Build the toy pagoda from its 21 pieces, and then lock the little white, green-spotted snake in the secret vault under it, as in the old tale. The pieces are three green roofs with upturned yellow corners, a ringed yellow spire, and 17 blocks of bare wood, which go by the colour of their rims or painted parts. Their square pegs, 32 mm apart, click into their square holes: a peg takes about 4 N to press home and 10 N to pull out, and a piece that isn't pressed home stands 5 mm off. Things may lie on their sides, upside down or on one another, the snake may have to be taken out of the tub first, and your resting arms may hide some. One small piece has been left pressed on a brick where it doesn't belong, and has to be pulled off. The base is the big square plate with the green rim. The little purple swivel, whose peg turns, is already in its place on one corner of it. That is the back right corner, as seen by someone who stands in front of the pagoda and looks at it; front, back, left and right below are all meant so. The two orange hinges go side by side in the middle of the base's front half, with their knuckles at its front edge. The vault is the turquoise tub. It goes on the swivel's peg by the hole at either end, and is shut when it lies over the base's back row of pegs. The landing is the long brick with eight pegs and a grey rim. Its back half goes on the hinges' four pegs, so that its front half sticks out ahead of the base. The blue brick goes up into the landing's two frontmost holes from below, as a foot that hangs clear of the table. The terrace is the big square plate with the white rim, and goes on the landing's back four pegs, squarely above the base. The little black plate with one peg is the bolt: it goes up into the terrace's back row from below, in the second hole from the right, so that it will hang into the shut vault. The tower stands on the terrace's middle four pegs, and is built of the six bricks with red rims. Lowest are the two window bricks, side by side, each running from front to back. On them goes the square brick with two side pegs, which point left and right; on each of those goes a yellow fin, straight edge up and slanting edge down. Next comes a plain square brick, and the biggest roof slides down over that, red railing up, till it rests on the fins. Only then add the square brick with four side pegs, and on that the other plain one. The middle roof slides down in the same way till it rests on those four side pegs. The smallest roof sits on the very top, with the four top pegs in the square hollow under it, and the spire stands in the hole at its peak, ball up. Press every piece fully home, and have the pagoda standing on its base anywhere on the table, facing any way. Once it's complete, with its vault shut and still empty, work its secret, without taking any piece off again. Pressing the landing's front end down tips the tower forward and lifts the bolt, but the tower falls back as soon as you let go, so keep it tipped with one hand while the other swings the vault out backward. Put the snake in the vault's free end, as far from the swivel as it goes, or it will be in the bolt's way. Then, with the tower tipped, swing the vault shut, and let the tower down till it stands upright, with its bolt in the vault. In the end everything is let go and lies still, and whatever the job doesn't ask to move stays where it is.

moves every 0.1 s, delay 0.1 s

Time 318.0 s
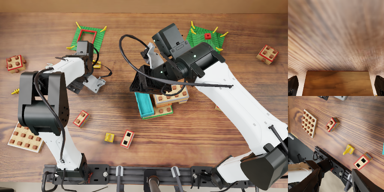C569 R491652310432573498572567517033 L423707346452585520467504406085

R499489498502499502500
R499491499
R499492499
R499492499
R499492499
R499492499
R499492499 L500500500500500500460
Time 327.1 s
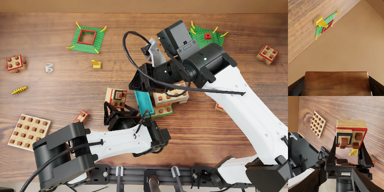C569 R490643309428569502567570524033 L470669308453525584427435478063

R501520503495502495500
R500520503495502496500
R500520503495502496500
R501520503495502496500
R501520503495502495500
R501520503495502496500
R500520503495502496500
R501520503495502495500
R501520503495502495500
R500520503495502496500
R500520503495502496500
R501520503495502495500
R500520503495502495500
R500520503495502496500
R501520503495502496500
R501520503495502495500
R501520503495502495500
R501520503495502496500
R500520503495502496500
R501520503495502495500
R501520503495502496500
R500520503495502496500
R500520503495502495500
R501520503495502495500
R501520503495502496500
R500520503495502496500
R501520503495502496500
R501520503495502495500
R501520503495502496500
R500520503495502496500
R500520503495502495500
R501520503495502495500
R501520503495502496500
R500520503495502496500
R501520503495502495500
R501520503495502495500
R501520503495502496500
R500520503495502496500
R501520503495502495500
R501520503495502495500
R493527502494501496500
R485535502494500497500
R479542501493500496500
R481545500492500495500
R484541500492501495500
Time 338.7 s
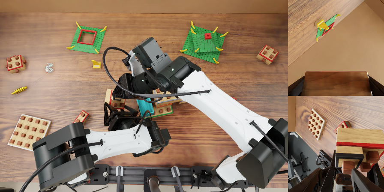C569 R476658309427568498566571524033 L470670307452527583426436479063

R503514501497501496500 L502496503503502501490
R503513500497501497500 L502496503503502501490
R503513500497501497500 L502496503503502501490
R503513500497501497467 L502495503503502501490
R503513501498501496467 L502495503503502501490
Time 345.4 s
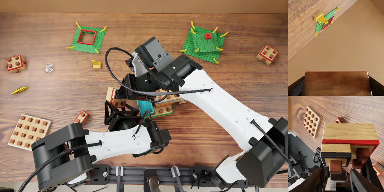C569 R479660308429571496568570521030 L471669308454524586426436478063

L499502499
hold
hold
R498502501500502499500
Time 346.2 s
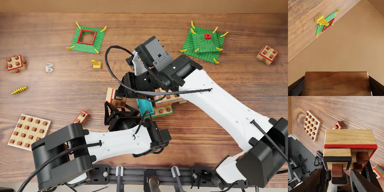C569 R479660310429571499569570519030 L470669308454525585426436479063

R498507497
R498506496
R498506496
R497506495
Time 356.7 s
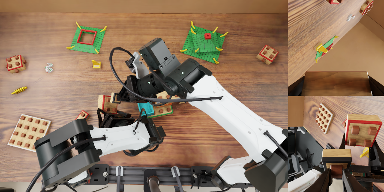C569 R479652304423564494561576524012 L462678304441537572430431478063

R508497502502499499490
R515493502504498498490
R511496516512494498490
R501499530519490498490
R496504540522487497490
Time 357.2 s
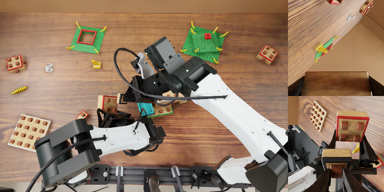C569 R484653305426567495564572527012 L462678304441537572430432478063

R494514544522486494490
R497520545522485493490 L491503505501498498490
R497519545522483493490 L482507509501496497490
R499519544522482492490 L478504508499491495490
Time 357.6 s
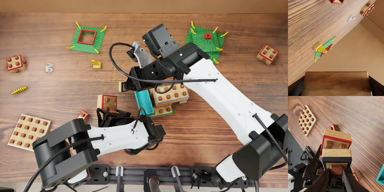C569 R485657318431573499564561547012 L461678305441538571428436474063

R500520544522482492490 L479497505497489495490
R502523543521481491490 L484494504498486491490
R504524543520481491490 L487492504498484488490
R505526542519480491490 L490491504500483486490
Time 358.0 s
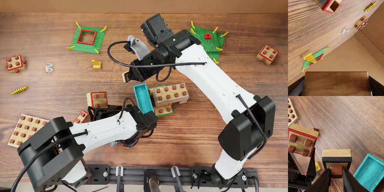C569 R487664330439579502559544567012 L453677307434544561428441464063

R506527541518480491490 L491491503501482484490
R503519530513485493490 L491491502502481484490
R499511518508490496490 L491490502503481483490
R505500499506492498490 L491490502504481483490
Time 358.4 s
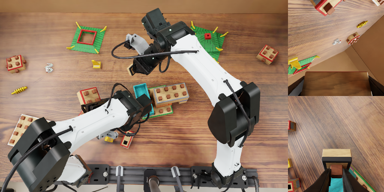C569 R490671340446584504551529581012 L449674308430554547429452448063

R512494486506492498490 L491489501504481483490
R520493474506492497490 L493490500504483485490
R524487470507492497490 L495491500504485487490
R525486469508492497490 L496492500504486488490
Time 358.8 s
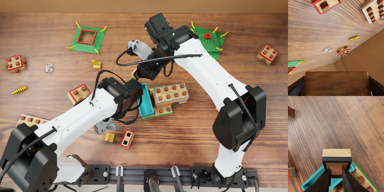C569 R495672335449586503545524586012 L444670308430563534435464433063

R516491479506494498490 L499494501503490491490
R517497478505494498490 L499494501503491491490
R519502474504494497490 L498493501504490490490
R523502469505493496490 L496490501505488489490
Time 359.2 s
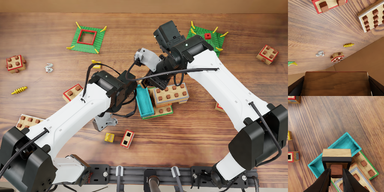C569 R502669325452587504540518590013 L442668307432568526441471425063

R516497480505494498490 L498492501504491491490
R516500479505493498490 L498492501504491491490
R519507474504492496490 L498492501504490491490
R523509468505491495490 L496490501505489490490
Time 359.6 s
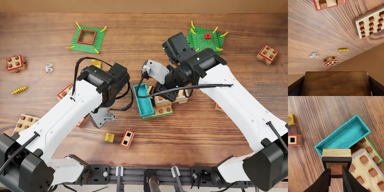C569 R509669316454589505535513593013 L440666307435573521448478417063

R516504478505493497490 L499492502504492492490
R510505482506489494490 L499501515504490490490
R507509483507484491490 L499509529505487489490
R503510486507482490490 L498518538504488490490
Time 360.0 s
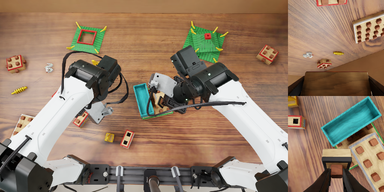C569 R515670308458591507529506596013 L437664308439578517457486411063

R499507491508482491490 L499525539502492492490
R497505495508484491490 L500527538501495494490
R497504496506488493490 L501519528499499496490
R497503496505488493490 L499519528499499496490
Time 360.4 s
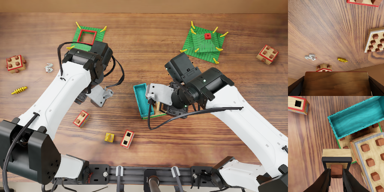C569 R516672306466594507513497599012 L436671319444582513468493405063

R496503497505487493490 L496522532501499496490
R495503496506485492490 L493527537501498496490
R494502499505488494490 L496522525499500497490
R494502500505488494490 L495522525499500497490
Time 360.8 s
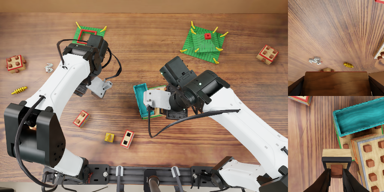C569 R516673304472596508501492600012 L434678328446583512473497404063

R493502500505488493490 L493524530501499496490
R492502499506486492490 L488530535501498496490
R492501500505489494490 L492524524499500497490
R493499502505488494490 L492525522499501497490
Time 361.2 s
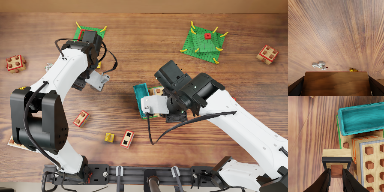C569 R516674303477597509489488599012 L430685336447584512477500403063

R492499501506486492490 L491527526501501497490
R491499501506485492490 L488532527501500497490
R490498501508482491490 L493537518
R490497502509480490490 L499539512498502498490
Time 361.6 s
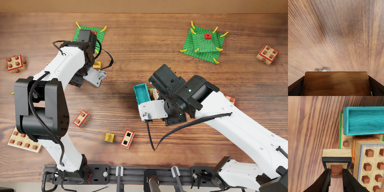C569 R516674302484598511475485596012 L426693343449585513480503402063

R489496501510478489490 L503530506498502498490
R489497502510477488490 L503524498496502498490
R490496502510477487490 L502518495495502499490
R490496503510477487490 L502516496496502499490
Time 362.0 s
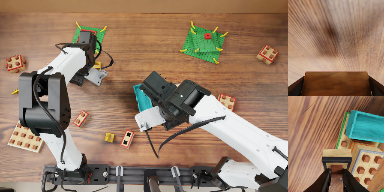C569 R514674300492598516453482587012 L426698346450585515480505402063

R489495502510477487490 L502515496496502499490
R489494502511476487490 L502515496495502499490
R488493502511476487490 L502515496495502499490
R488493503511476486490 L502515496496502499490
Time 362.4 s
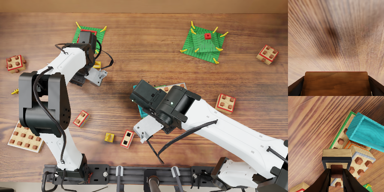C569 R512673300500597523432483571012 L426698346450585515480505402063

R476495511510477486490 L502515496496502499490
R464497519510478486490 L502515496495502499490
R457503525508482489490 L502515496495502499490
R458507526506486491490 L502515496496502499490
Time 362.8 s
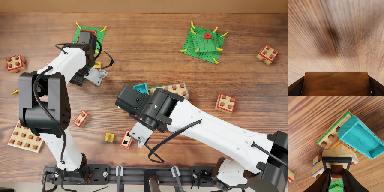C569 R506672303507595531416489553013 L426698346450585515480505402063

R457508526506488493490 L502515496496502499490
R466505519505491496490 L502515496495502499490
R466509518504491496490 L502515496495502499490
R463512519504491496490 L502515496496502499490
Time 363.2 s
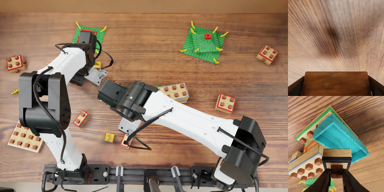C569 R497675310511593535411494545012 L426698346450585515480505402063

R457517522504491495490 L502515496496502499490
R468515515503492495490 L502515496495502499490
R468516515503492496490 L502515496495502499490
R475510510503494498490 L502515496496502499490
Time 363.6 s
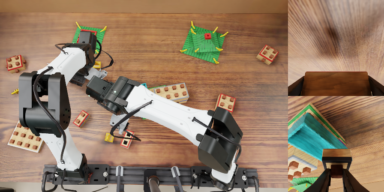C569 R488679317512592537408497538013 L426698346450585515480505402063

R480508506503496498490 L502515496496502499490
R488505502502497498490 L502515496495502499490
R488502501502497499490 L502515496495502499490
R489502500502498500490 L502515496496502499490
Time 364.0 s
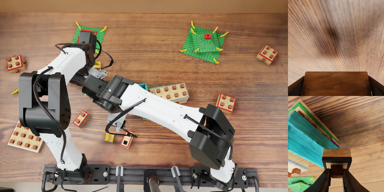C569 R485681319513591539407498536013 L426698346450585515480505402063

R489503500 L502515496496502499490
R489503500 L502515496495502499490
R489503500 L502515496495502499490
R489503500 L502515496496502499490
R489503500 L502515496496502499490
R489503500 L502515496495502499490
R491503500 L502515496495502499490
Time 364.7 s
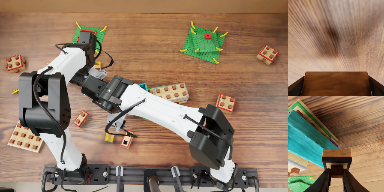C569 R484681319512591539406497535012 L426698346450585515480505402063

R495503500 L502515496496502499490
R497501501 L502515496496502499490
L502515496495502499490
L502515496495502499490
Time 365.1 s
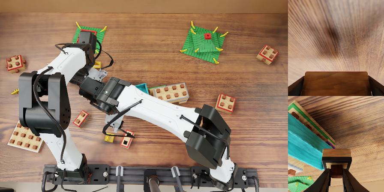C569 R483681319512591540406497534012 L426698346450585515480505402063

L502515496496502499490
L502515496496502499490
L502515496496502499490
L502515496495502499490
L502515496495502499490
L501513496496502499490
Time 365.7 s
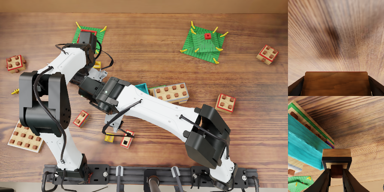C569 R482681319512591540406497534012 L426699346450585514480505402063

L501511497497502499490
L501510497497501499490
L502509497497501500490
L502509498
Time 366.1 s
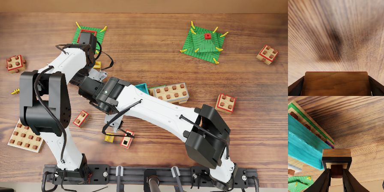C569 R482681319512591540406497534012 L426699346450586514479504402063

L502512498
L502515498
L502515498
L502516497497501500490
L502517496
L502517496
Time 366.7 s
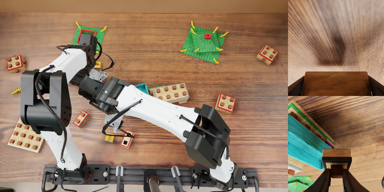C569 R482681319512591540406497534012 L426701346450586514479504402063

L502517496497501500490
L502518497497501500490
L502516497
L502517496497501500490
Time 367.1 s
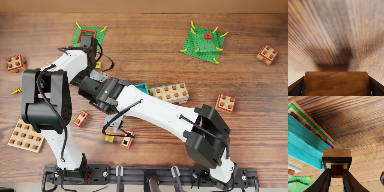C569 R482681319512591540406497534012 L426703346450586514479504402063

L502517496
L502517496
L502517495497501500490
L502518496497501500490
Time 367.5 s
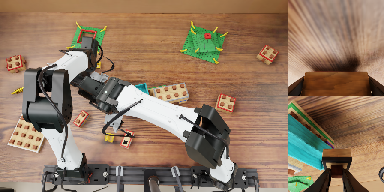C569 R482681319512591540406497534012 L426706346450586514479504402063

L502516496497501500490
L502517496497501500490
L502517496497501500490
L502517496497501499490
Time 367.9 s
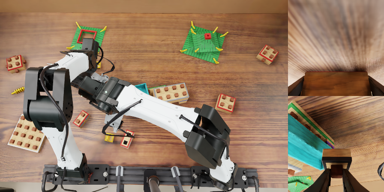C569 R482681319512591540406497534012 L426707346450585514479504402063

L502517495496501499490
L502517494496501499490
L503517494496501499490
L500500500500500500490
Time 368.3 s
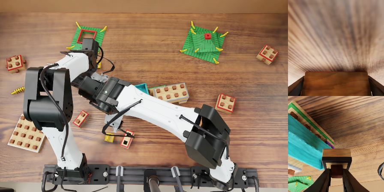C569 R482681319512591540406497534012 L426708347449585515480505402063

hold
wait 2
L500501500500500500518
L500501500500500500518
L500501500500500500516
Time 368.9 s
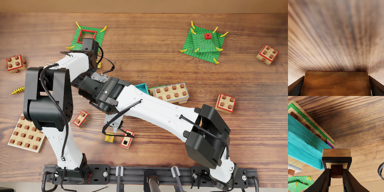C569 R482681319512591540406497534012 L426708347449585515480505402072

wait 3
L503495501
L507489502502501500500
L506489504
L505489505503500500500
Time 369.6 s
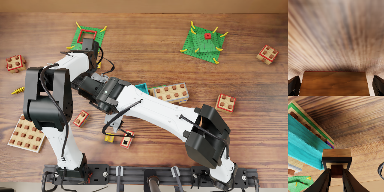C569 R482681319512591540406497534012 L426708346449585514480504402080

L504489505503500500500
L504489506503500500500
L504489507504500500500
L504489507504500500500
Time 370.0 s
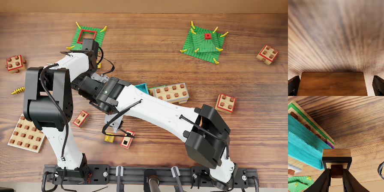C569 R482681319512591540406497534012 L426708346449585514480503402080

L504489507504500500500
L504489507504500500500
L504489507504500500500
L504489507504500500500
L504489507504500500500
L503491506503501500500
L502494505
L501497503
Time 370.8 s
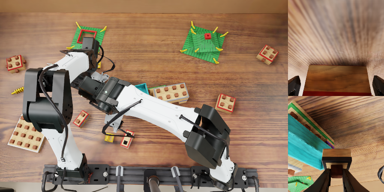C569 R482681319512591540406497534012 L427706347450585516480506402080

L501498503
L501498503
L501498502
L501498502
L501498502
L501498502
L501498502
L501498502
L501498502
L500498502
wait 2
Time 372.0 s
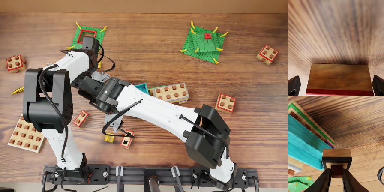C569 R482681319512591540406497534012 L427705347450585516479507402080

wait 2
L491489502
L482478503
L473471501501496498500
L464471496502492496500
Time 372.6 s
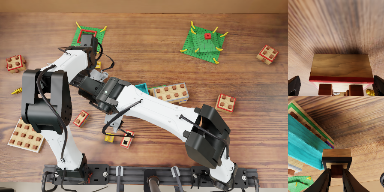C569 R482681319512591540406497534012 L425701348449585516479507402080

L470481494502492496500
L475491488502488493500
L477497482502484490500
L475498477504479488500
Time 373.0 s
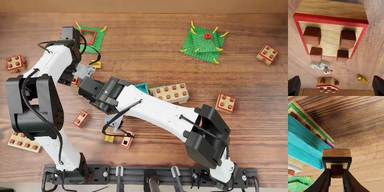C569 R482681319512591540406497534012 L415693346450586513490509401080

L476496477506476488500
R490508506500497498490 L479496476507475488500
R480516513501495496490 L482497475506475488500
R476527517501494495490 L485499477506476488500
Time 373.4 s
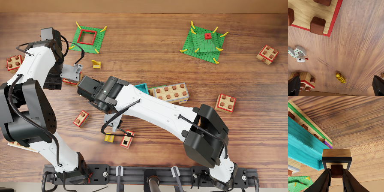C569 R480682320512591541406497534012 L406690338456590504514512402080

R478533517502493494490 L488500479505478489500
R481530516502493494490 L491501483505481490500
R488530512502495496490 L490499480505479490500
R493532508502497497490 L489498477506476490500
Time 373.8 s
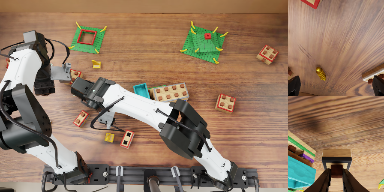C569 R472694325514590541404501529012 L401689331463593499535513407080

R500522504501498497490 L488496474506474489500
R507516500500498495490 L490497474506473489500
R508510499500498496490 L492497474506473489500
R508507499500499496490 L494497476507473489500
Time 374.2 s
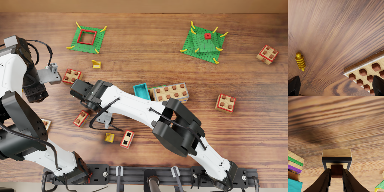C569 R470699327512589543404500527013 L396686323472596494558513420080

R508506499500499496490 L495497476507473489500
R508505499500499496490 L496497475506473489500
R508505499500499496490 L498498475506473489500
R508506499500499496490 L499498476506473489500
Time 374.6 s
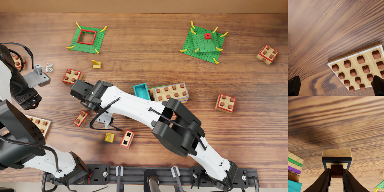C569 R470699327512589543404500527012 L393682315481598493578511439080

R508506499500499496490 L501497476506473489500
R508506499499499496490 L503498476506473488500
R508506499499499497490 L503503478506473489500
R507506499499499497490 L504508480505474489500
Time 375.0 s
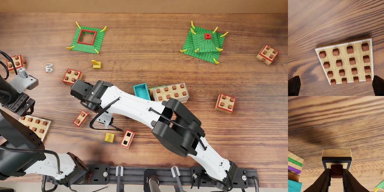C569 R470699327512589544404500527012 L391679308490599494592507462080

R508506498499499496490 L506512486503481490500
R507505499499499497490 L509519491501488491500
R507505499499499497490 L509522496500493492500
R507505499499499497490 L508524496500496493500
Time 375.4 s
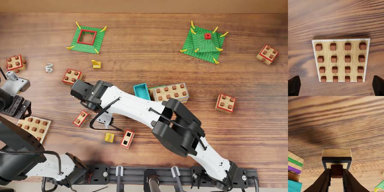C569 R470699327512589544404500527012 L390679305495600497597504478080

R507505499499499497490 L506523497500496494500
R507505499499499497490 L507524496499497493500
R507505499500499497490 L506523496498497493500
R505503500 L506524496498497493500
